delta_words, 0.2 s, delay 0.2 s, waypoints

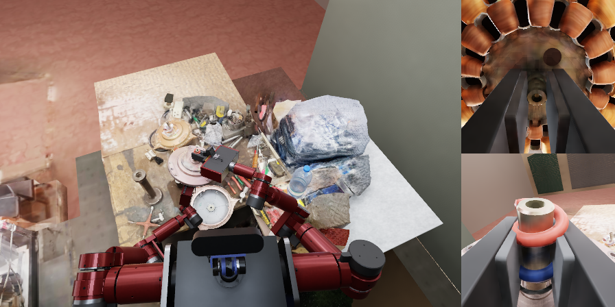R -131 822 511, -90 12 43, 44 31 84, 15. L -159 923 489, 24 -95 21, 13 25 96, 11. Camera 1315, 0 85 53, 100 0 0

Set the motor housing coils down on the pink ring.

R left 6 up 6 near 18 tipaway 3 tipright 2 close 3 L up 4 near 14 tipaway 3 tipright 3 close 11
